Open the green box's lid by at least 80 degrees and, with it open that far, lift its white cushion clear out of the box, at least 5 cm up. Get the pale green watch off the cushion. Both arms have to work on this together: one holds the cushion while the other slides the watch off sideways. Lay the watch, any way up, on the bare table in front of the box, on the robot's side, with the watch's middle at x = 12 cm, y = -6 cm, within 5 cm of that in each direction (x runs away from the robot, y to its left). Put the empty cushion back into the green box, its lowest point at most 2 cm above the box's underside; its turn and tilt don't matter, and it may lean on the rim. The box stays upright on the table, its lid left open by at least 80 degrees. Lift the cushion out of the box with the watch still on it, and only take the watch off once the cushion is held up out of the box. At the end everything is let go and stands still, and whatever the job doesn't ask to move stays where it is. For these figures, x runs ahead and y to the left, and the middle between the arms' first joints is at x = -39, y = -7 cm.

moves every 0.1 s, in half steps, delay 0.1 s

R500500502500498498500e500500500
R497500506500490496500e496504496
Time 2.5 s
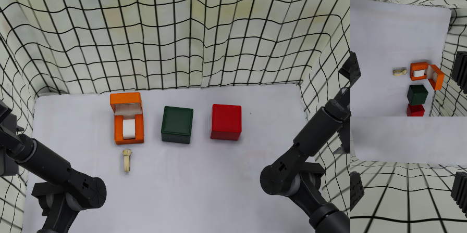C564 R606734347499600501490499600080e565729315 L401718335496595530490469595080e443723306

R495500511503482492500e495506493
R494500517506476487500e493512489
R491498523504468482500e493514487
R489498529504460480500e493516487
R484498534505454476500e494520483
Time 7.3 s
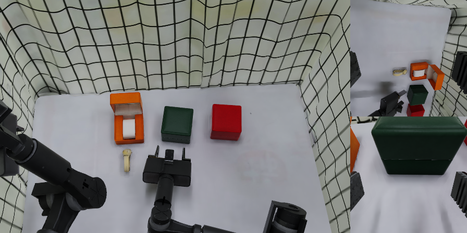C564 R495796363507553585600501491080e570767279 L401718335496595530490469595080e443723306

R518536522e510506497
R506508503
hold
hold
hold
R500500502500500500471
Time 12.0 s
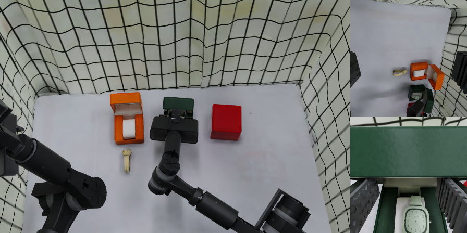C564 R500780392508553584600500491052e564760285 L401718335496595530490469595080e443723306

R500494516
R500494516
R500496514
R503496512e492496497
R501496510e492498495
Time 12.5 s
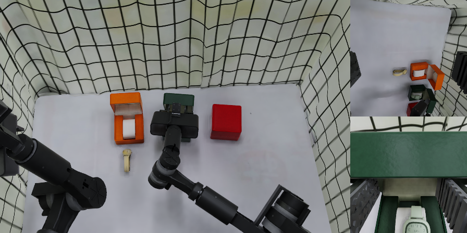C564 R500779396508553585600500491052e564758288 L401718335496595530490469595080e443723306

R498494496
R500488484
R500492486
R499498494
R498498496
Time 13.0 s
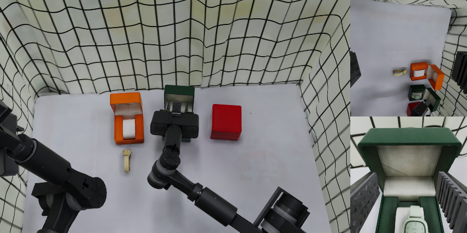C564 R500777395508553584600500490052e563758286 L401718335496595530490469595080e443723306

R498498496
R498498496
R500498496
R500498496
R498498496
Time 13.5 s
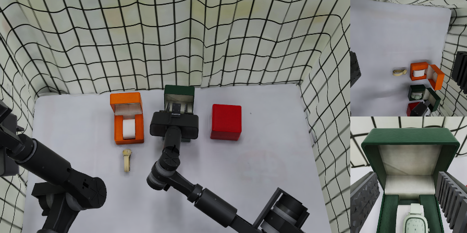C564 R500777394508553584600500490052e562759286 L401718335496595530490469595080e443723306

R498498496
R500498496
R500498496
hold
hold
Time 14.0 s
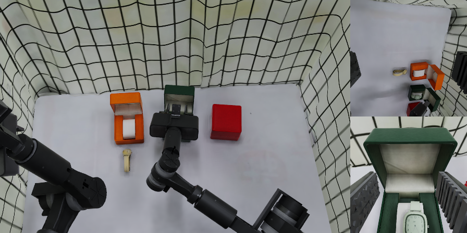C564 R500776393508553584600500490052e563759285 L401718335496595530490469595080e443723306

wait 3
R504520484494498501500e516510500
R512562449482492502500e544528499
R515572441482490500500e553532498
R511536471492496499500e528518499
R504508496
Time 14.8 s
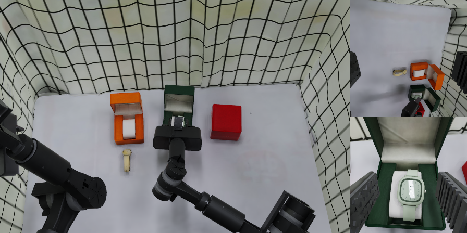C564 R501786384503562579600501495052e569763285 L401718335496595530490469595080e443723306

hold
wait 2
R501516508e502500500
R501546524e500500500
R503552526e500500500
R505528513e500500500
